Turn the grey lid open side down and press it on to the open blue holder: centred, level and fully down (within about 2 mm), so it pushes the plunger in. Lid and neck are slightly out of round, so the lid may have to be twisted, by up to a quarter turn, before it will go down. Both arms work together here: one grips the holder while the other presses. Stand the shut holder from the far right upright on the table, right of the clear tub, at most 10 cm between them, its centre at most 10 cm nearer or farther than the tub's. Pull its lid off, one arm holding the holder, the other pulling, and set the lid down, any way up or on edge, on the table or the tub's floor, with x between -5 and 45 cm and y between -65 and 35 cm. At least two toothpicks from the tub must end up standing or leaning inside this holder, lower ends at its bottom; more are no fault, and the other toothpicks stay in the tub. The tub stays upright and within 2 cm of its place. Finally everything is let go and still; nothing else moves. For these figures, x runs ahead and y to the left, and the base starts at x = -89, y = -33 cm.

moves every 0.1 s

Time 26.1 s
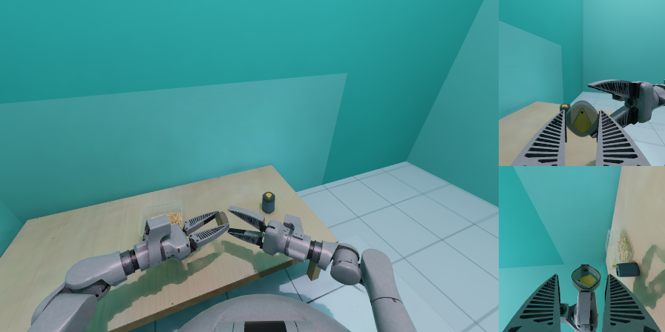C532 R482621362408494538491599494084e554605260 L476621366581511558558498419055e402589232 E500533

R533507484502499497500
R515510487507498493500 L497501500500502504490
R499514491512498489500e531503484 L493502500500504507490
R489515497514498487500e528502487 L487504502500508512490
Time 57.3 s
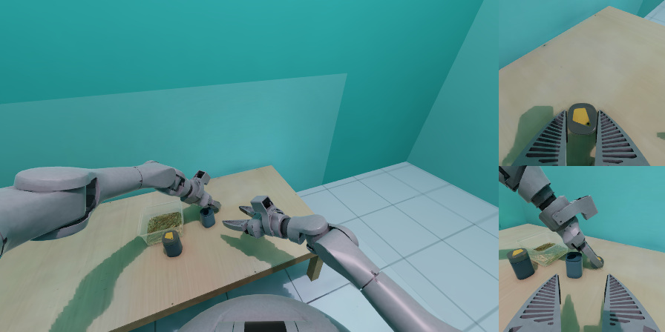C532 R481644390429543556563502578083e573605261 L455666429526583550590498456052e422543317 E500533

R510497495
R509498497
R507498496
R506499496500499500500
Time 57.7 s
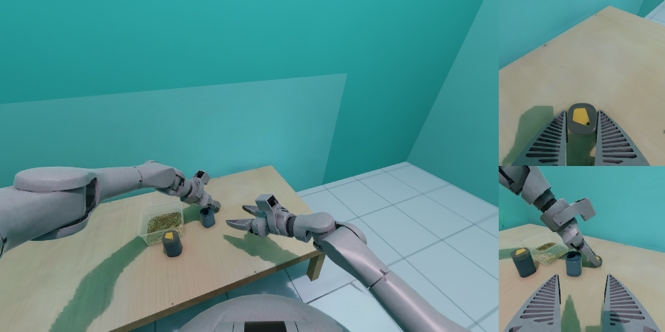C532 R485642389429543555562502579083e576605261 L455666429526583550590498457052e422543317 E500533

R505499496
R505498498
R505497497499499501500
R503499498
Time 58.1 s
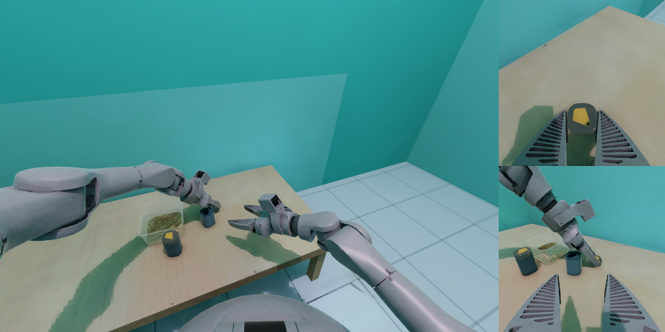C532 R486641389428543554561502579083e577605261 L455666429526583550590498457052e422543317 E500533

R502501499
hold
hold
L500500500500499500516
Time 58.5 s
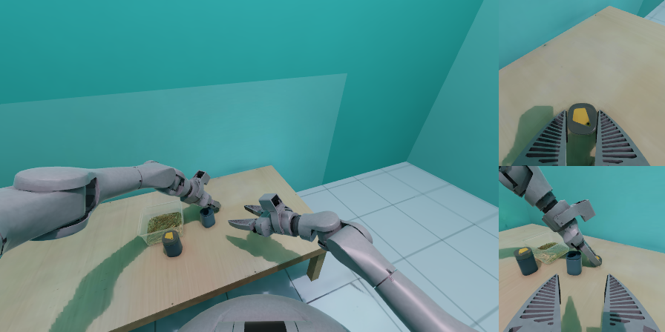C532 R487641388428543554561502580083e578605261 L455666429526583550590498457054e422543317 E500533

L500500500500499500516
L501501500500499500510
hold
hold
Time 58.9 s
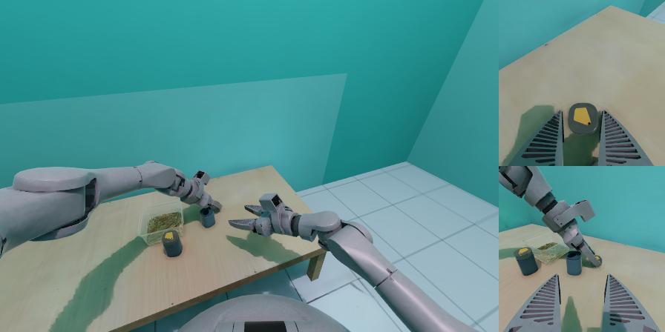C532 R487641389428543554561502579083e578605261 L454666429525583550590498457065e422542317 E500533

hold
L501488500
L500476500
L496456501
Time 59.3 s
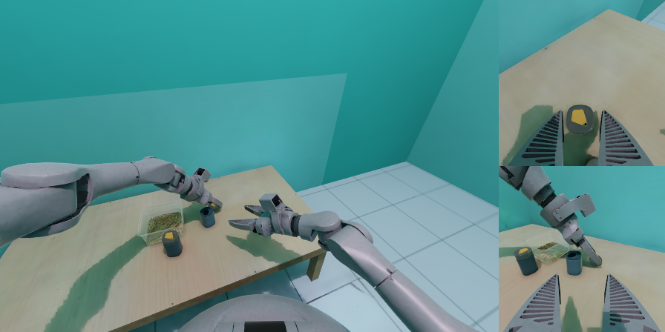C532 R487641388427543554561502579083e578605261 L455660428526583550590498457066e418539316 E500533

L494444501
L478449494501503499495
L462460486502505499495
L454477484502504500492e462491473
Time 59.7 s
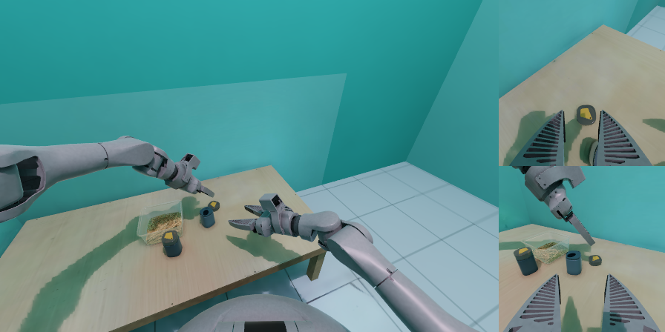C532 R487641388427543554561502579083e578605261 L447642424529582550588497453059e406529310 E500533

L460487486501503499492e470498475
L462498481500503499492
L473501486500502500492
L475497490501502499492
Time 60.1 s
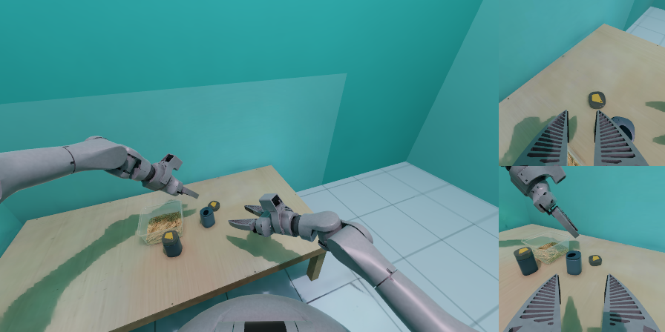C532 R487641388428543554561503579083e578605261 L435641418533581548586496449045e396528302 E500533

L471495488501504499492
L464494487502504499492
L475494493502502499492
L474500492501501500492
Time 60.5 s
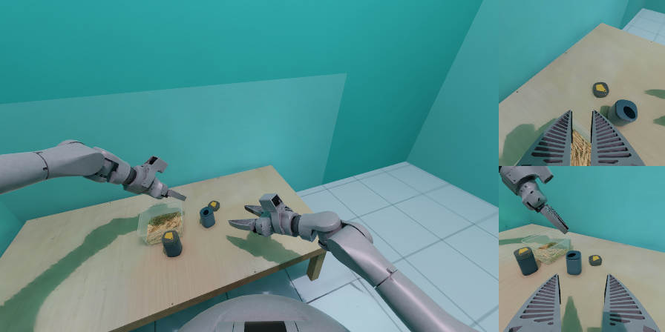C532 R487641388428543554561503579083e578605261 L425639413536580547584494445032e392527296 E500533

L470504489501502500492
L464507487501502500492
L475506491501501500492
L481514493501500500492
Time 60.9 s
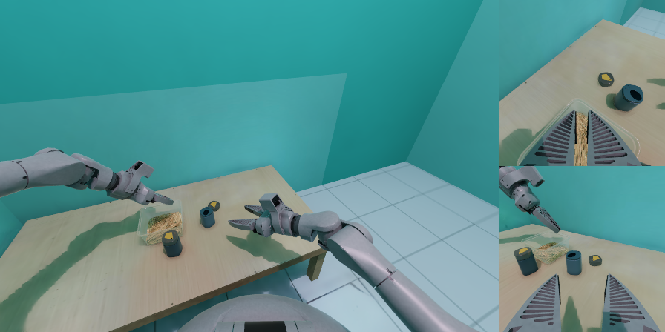C532 R487641388428543554561503579083e578605261 L415642408538579547582494444018e390528293 E500533

L482523492501500500492
L480527491500500501493
L486518494
L495516498e502512501
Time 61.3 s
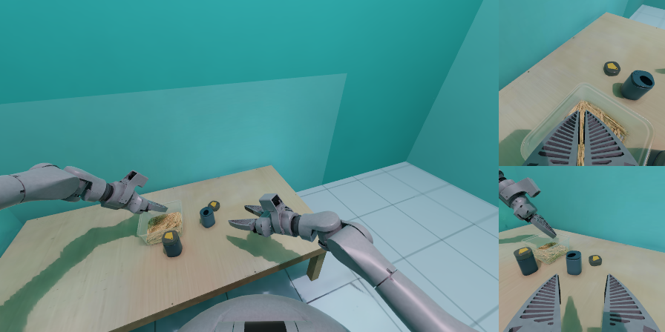C532 R487641388428543554561503579083e578605261 L409649406537579548583495444007e390532293 E500533

L499516500e503514502
L500520496
L500516497
L500510500
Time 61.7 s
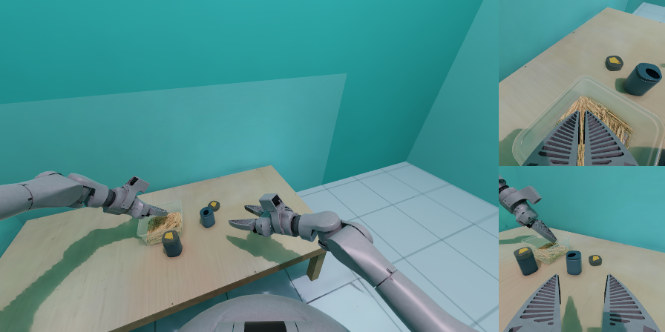C532 R487641388428543554561503579083e578605261 L408656405537580547583495444007e391536294 E500533

L500508501
L500507501
L501507501
L501507500
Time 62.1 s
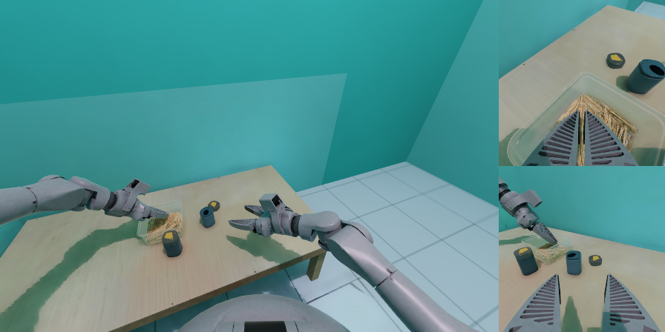C532 R487641388428543554561503579083e578605261 L408658406537580548583495444007e392538295 E500533

L501507500
L500504500
hold
hold
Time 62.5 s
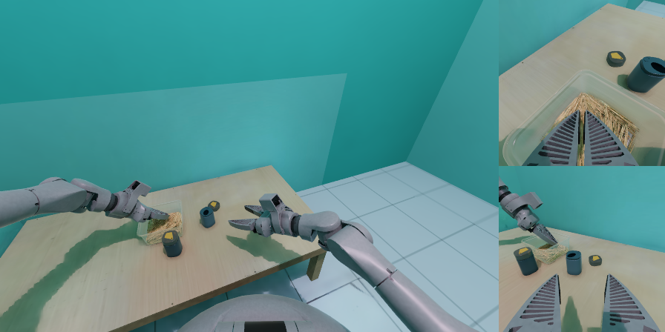C532 R487641388428543554561503579083e578605261 L408660405537580547583495444007e393539296 E500533

hold
hold
L500502500
L499503500
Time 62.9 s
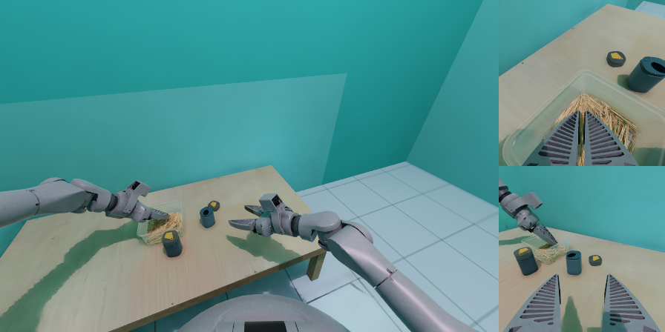C532 R487641388428543554561503579083e578605261 L408660406537580548583495444007e393539296 E500533

L499505500
L498506500
L499505499
L499504499
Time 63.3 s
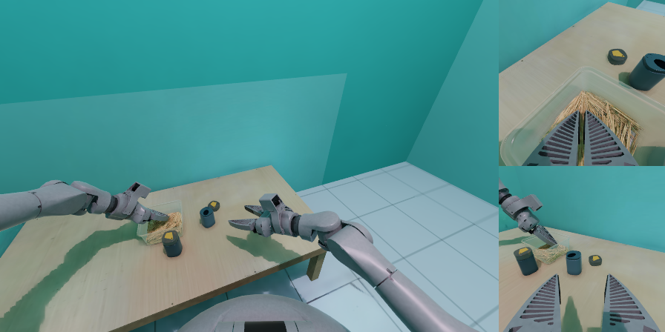C532 R487641388428543554561503579083e578605261 L408662405537580548583495444007e394541297 E500533

L500504499
L500505499
L500505499
L499504500
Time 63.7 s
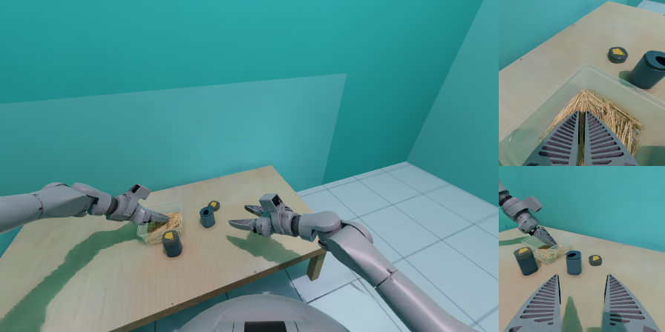C532 R487641388427543554561503579083e578605261 L408663405537579548582495444007e394541297 E500533

L500502500
L500502499
L499502499
L499502499
L500502499
L500502499
L500502499
L499502499
L499502499
L500502499
L500502499
L499502499
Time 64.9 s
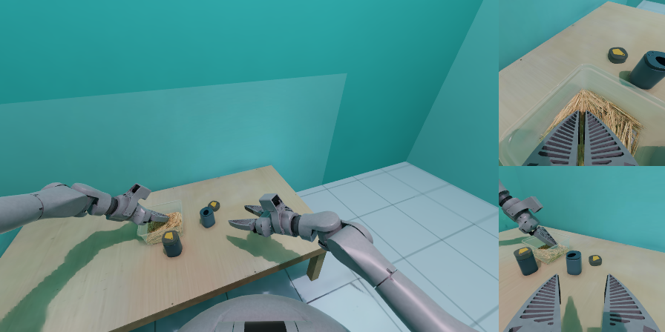C532 R487641388427543554561503579083e578605261 L408663405538579548582495444007e394542297 E500533

L499502499500500500495
L500502499500500500495
L501502498
L500501499
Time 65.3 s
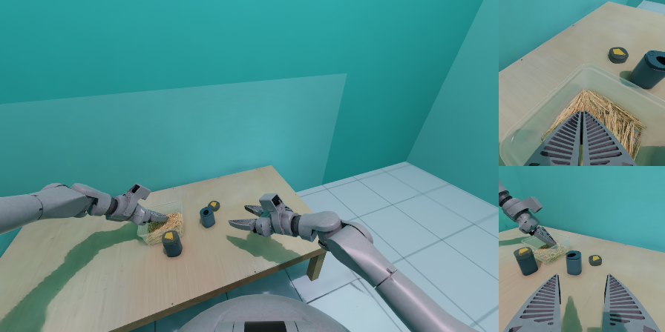C532 R487641388427543554561503579083e578605261 L407663406537579548582495444000e394542297 E500533

L500501499
L501495498
L501488498
L498469500
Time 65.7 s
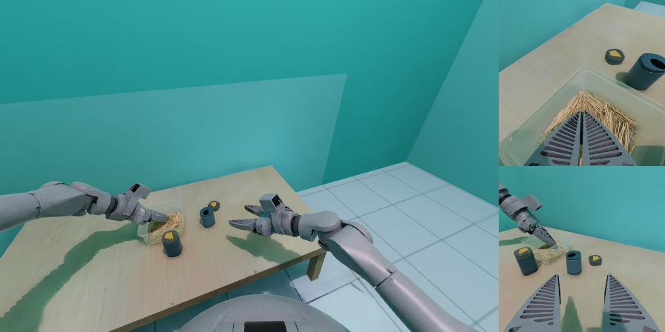C532 R487641388427543554561503579083e578605261 L409660404538579547582494443000e392539295 E500533

L497453501
L503450502503493500500
L510454502505487500500
L517467496504485500500
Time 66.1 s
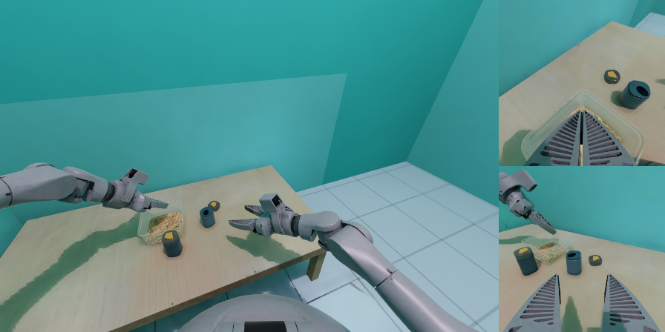C532 R487641388427543554561503579083e578605261 L412643405532577555588496453000e385530285 E500533

L519475495505485500500
L521479495505485499500
L521480495505484499500
L513487498508508515500
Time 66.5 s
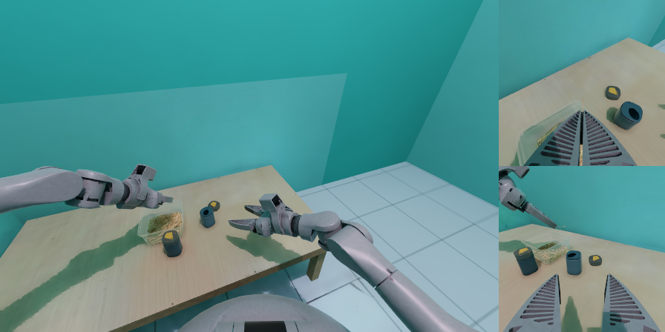C532 R487641388427543554561503579083e578605261 L420634404520573566595503469000e382527277 E500533

L505495499510532531500
L499500498510539538500e499505495
L500500498510541539500e498506495
L500509493509542541500
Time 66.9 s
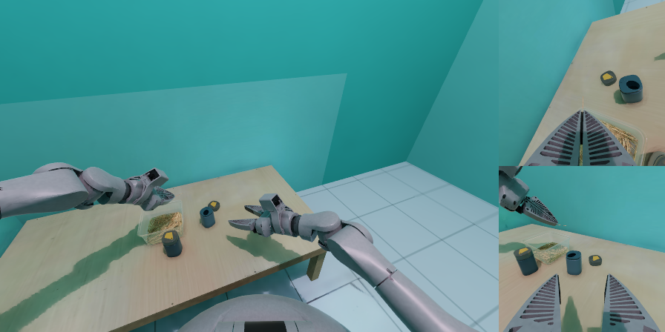C532 R487641388427543554561503579083e578605261 L420632405517572567557548434000e381528276 E500533

L500506494510544543500
L502501497511547544500
L502500498511548545500
L500501498512549546500
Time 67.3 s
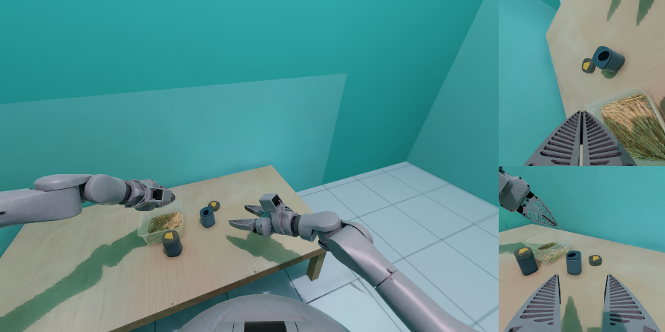C532 R487641388427543554561503579083e578605261 L422632405516572568484570430000e381528275 E500533

L499502497512549546500
L498503497511548546500
L498503497510546545500
L512499496507533533500
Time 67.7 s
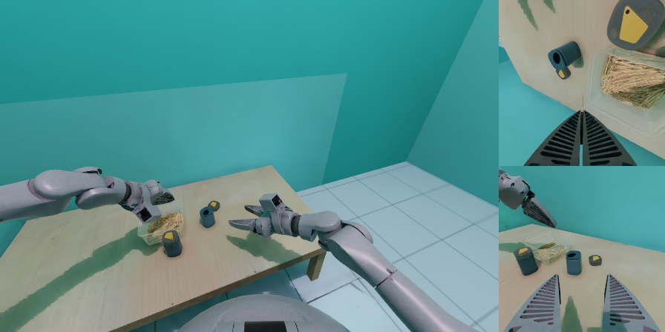C532 R487641388427543554561503579083e578605261 L422633404515571569416546471000e381528276 E500533

L526496496505521520500e501505501
L534495496504516513500e501508503
L532510488501514512500
L533507491501514513500
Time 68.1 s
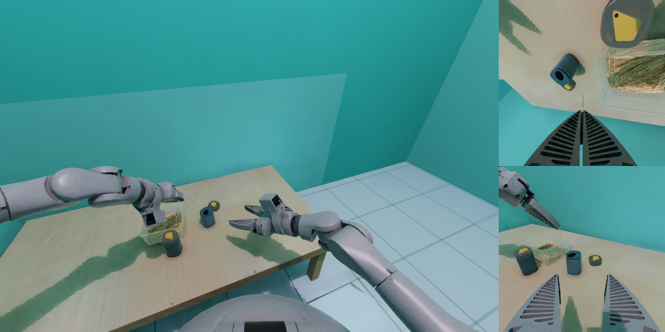C532 R487641388427543554561503579083e578605261 L434632402516571569404527494000e382530278 E500533

L533500496503514513500
L531500497504513511500
L526502497503511510500
L521503498502509508500
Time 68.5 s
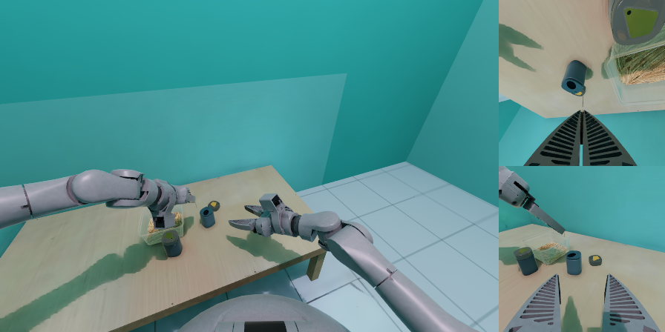C532 R487641388427543554561503579083e578605261 L445633401516570569401512511000e384532282 E500533

L513501499501505504500
L509501499501504504500
L509501500501504505500
L511502499501505504500
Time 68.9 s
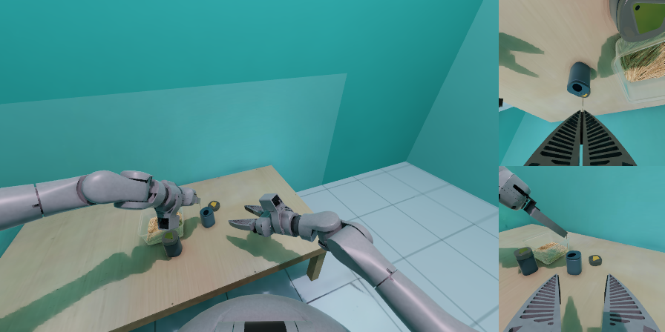C532 R487641388427543554561503579083e578605261 L449634400516570569402506517000e385533284 E500533

L509501500501504503500
L507501499501503503500
L507501500501503503500e501506501
L506501500501503503500e501506501
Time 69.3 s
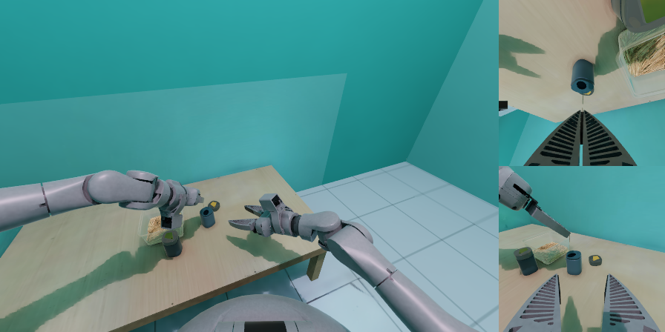C532 R487641388427543554561503579083e578605261 L452634401517570570402502522000e385534285 E500533

L506506496500503503500
L504504497500502502500
L502501499
hold
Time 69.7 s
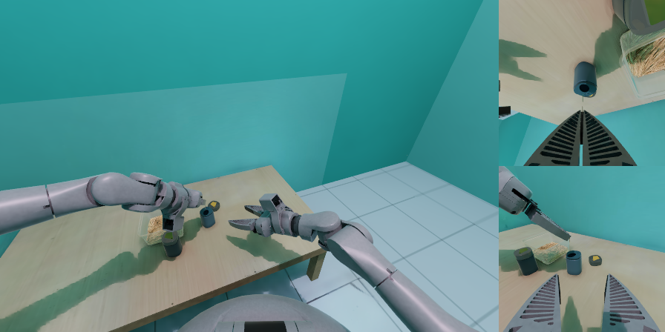C532 R487641388427543554561503579083e578605261 L454635400517570569403500524000e386535286 E500533

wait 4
L499502505
L499504509
L499513508
L500518504
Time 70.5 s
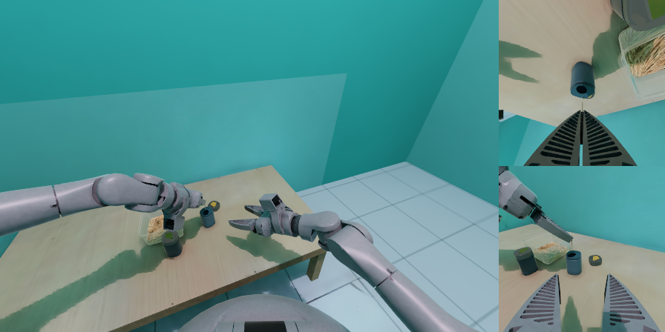C532 R487641388427543554561503579083e578605261 L453639402516570569403499524000e387536287 E500533

L500518502
L501509502
L501507502
L500508502
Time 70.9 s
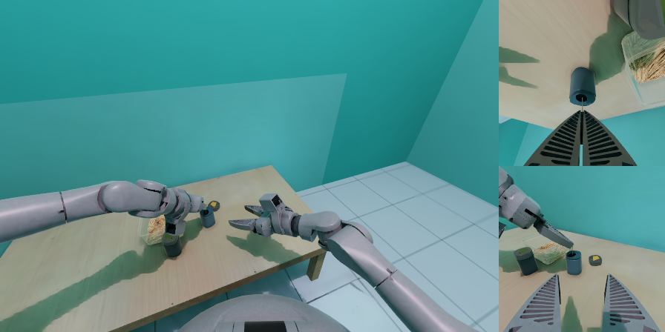C532 R487641388427543554561503579083e578605261 L453643402517570569403499524000e388539288 E500533

L500509501
L500507501
L500506502
L500506502
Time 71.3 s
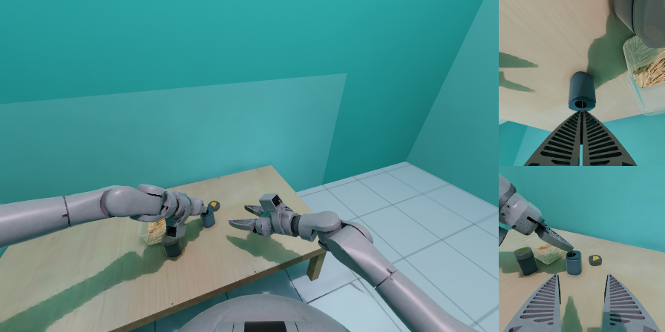C532 R487641388427543554561503579083e578605261 L453646402517571569403499524000e388540289 E500533

L501505502
L501505501
L500503501500500500508
L500501502500500500508
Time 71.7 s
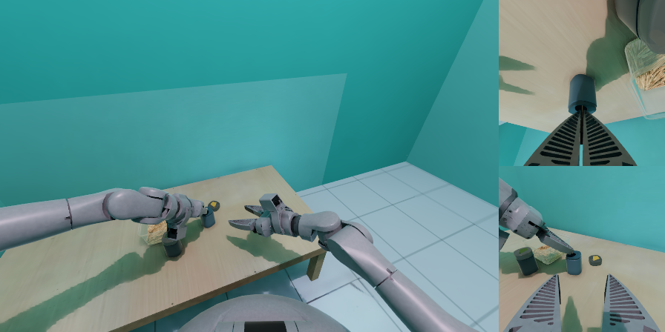C532 R487641388427543554561503579083e578605261 L453648402516571569403499524003e389541289 E500533

L500499502501500499507
hold
hold
hold
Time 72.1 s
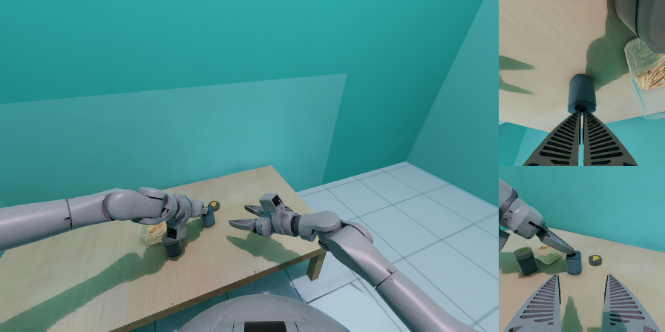C532 R487641388427543554561503579083e578605261 L453648402517570569403499524005e389541289 E500533

hold
hold
hold
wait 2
L500490500
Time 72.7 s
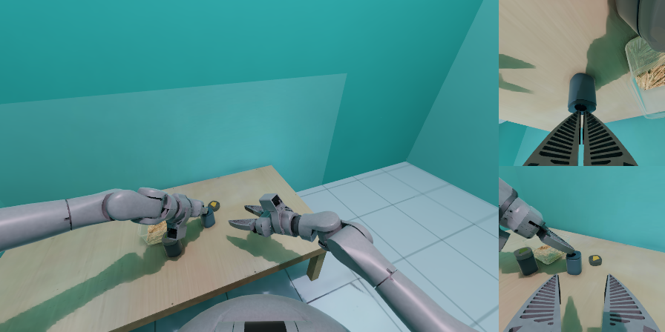C532 R487641388427543554561503579083e578605261 L453648402517570569403500524005e388541289 E500533

L499480500
L485479497496498497500
L471483494494496494500
L467485496494496494500
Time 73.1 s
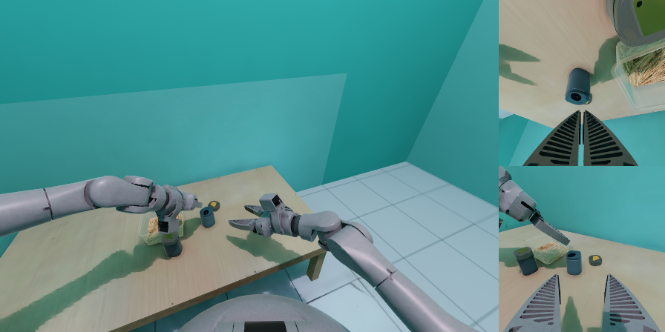C532 R487641388427543554561503579083e578605261 L448640401520572566403507522005e385535285 E500533

L465492495494496493500
L463496494493496492500
L460498492493495492500
L461497493493495492500
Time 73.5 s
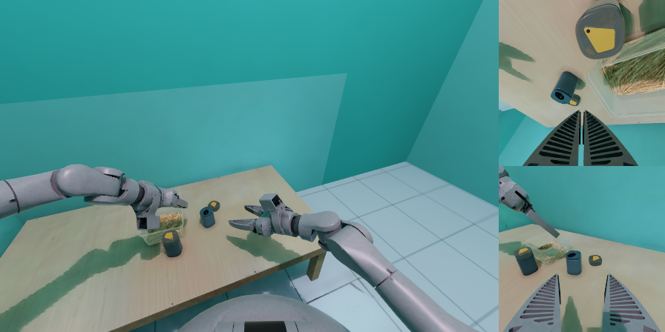C532 R487641388427543554561503579083e578605261 L434638398525575561403520515005e383531279 E500533

L461498492493496492500
L462497493493496492500
L462497493492495491500
L463497493492495491500e500503499
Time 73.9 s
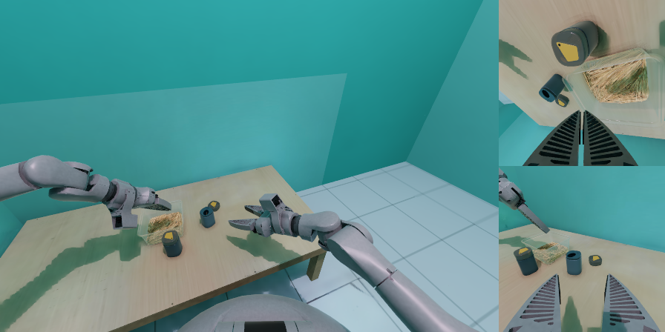C532 R487641388427543554561503579083e578605261 L419636396532577555406533507005e382528278 E500533

L464497494493495491500e501505502
L479511487485479483500
L493506493480463475500
L500502497478456471500
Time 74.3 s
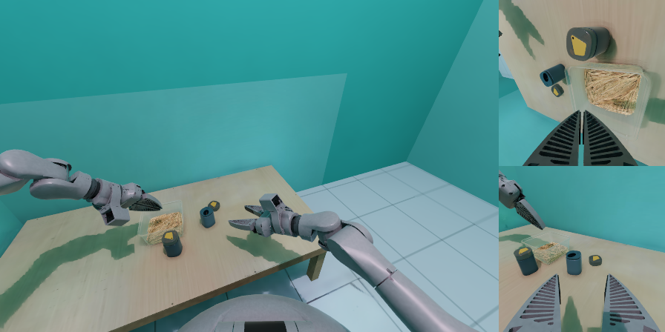C532 R487641388427543554561503579083e578605261 L413636395535578552420554473005e382530278 E500533

L498503497476452469500
L496504497474447466500
L495505495472444464500e496506487
L496506492470443462500e496504486
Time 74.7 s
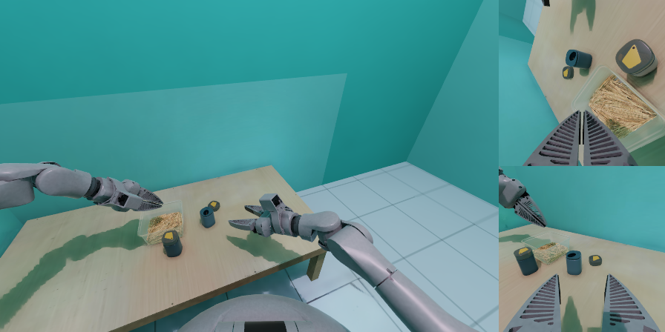C532 R487641388427543554561503579083e578605261 L412634398535577553473563427005e382532276 E500533

L498511488469443462500
L499512486469445463500
L500508489471448465500
L500505493475452469500
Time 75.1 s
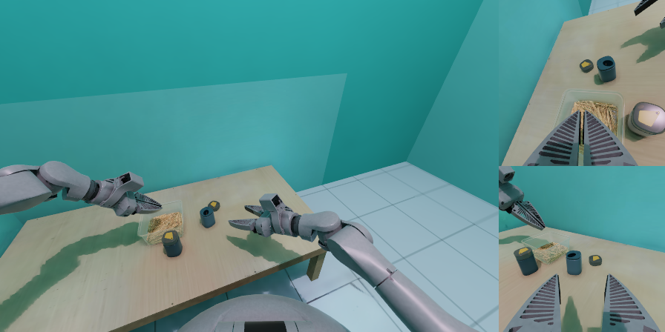C532 R487641388427543554561503579083e578605261 L410637395537579549558522422005e381532274 E500533

L499502498478456472500e501505500
L500512499484470482500e503513505
L500537490487483491500
L503538494492490495500
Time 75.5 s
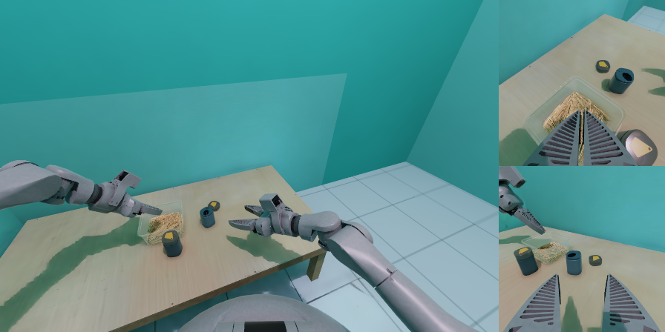C532 R487641388427543554561503579083e578605261 L409643394535581547586492449005e382535276 E500533

L503529500496494497500
L503525500497496497500
L503515500498498498500
L503512501
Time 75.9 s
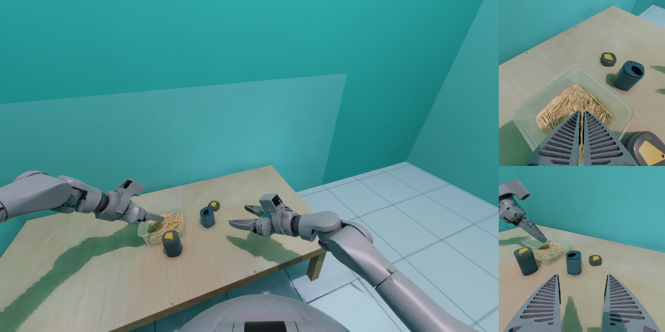C532 R487641388427543554561503579083e578605261 L409652394535582546588488454005e383540279 E500533

L503511502
L502511502e502513500
L501509503e502512499
L503514495
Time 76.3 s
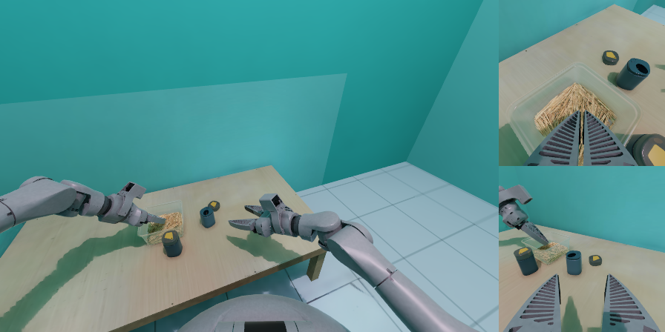C532 R487641388427543554561503579083e578605261 L409656394535581546588489454005e384543279 E500533

L502510497
L502506501
L502505502
L502505502
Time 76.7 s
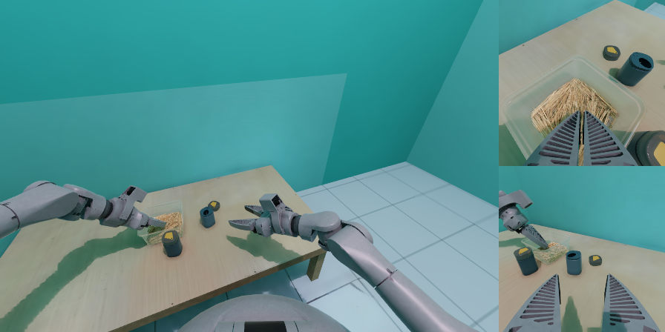C532 R487641388427543554561503579083e578605261 L409659394535582546588488454005e385545280 E500533

L502503502
L503501501
L502499502
L502498502
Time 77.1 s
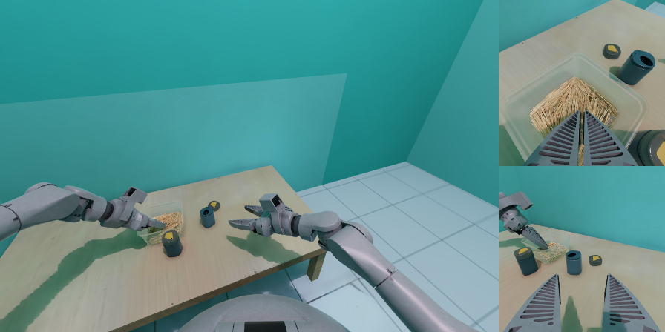C532 R487641388427543554561503579083e578605261 L409660394535582546588488454005e385545280 E500533

L502498502
L502498502
L502499502
hold
hold
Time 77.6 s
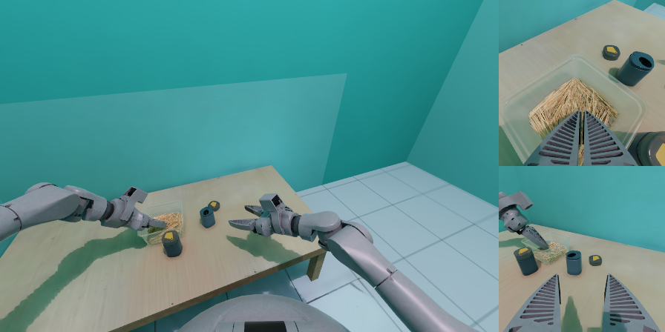C532 R487641388427543554561503579083e578605261 L410660394535581546588488454005e385545280 E500533

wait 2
L500501500
L501503500
L502506500
L502507500
L501506500
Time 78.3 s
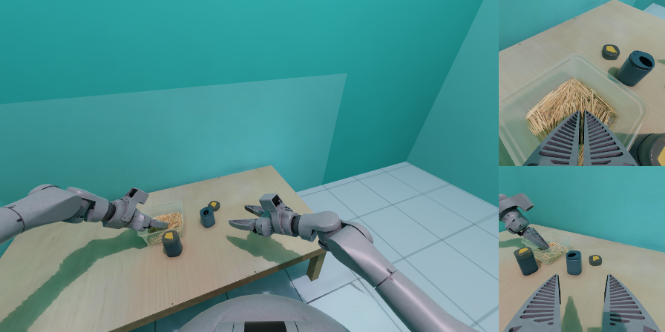C532 R487641388427543554561503579083e578605261 L411661394536581546588488453005e385546281 E500533

L499506500
L498506499
L499507498
L499507498
